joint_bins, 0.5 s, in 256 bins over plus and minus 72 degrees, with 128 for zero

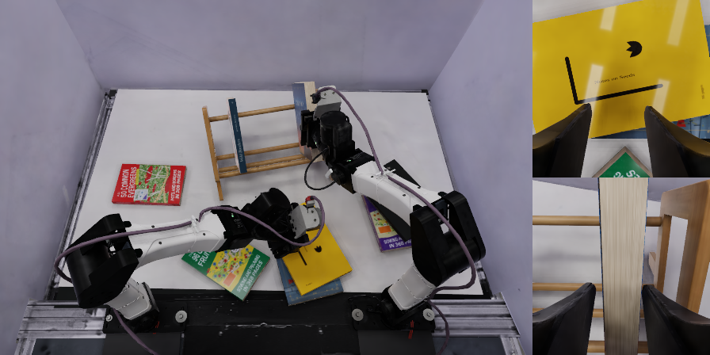R joints 27 94 61 14 15 5, 456 -119 193, 94 18 -30, 19 -98 0, 45. L joints -62 91 54 -7 13 11, 170 -64 94, 16 -73 -67, -98 -22 0, 48. Camera -157 14 953, 51 -1 -86, -1 -100 0

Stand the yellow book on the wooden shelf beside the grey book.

130 119 122 125 130 128 125 128 128 128 128 128 128 136
